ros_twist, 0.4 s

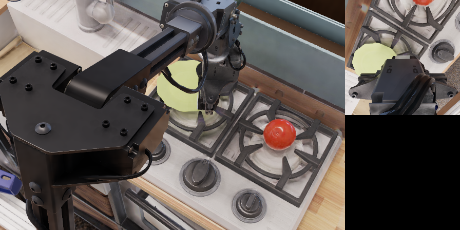R 323 29 76, -1 -1 -100, -86 -50 1, 23. Camera -11 -128 600, 45 29 -84, 54 -84 0

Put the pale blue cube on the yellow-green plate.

twist: {linear: {x: 0.059, y: 0.067, z: -0.022}, angular: {x: -0.01, y: 0.00, z: 0.09}}
gripper: {position: 0.000}
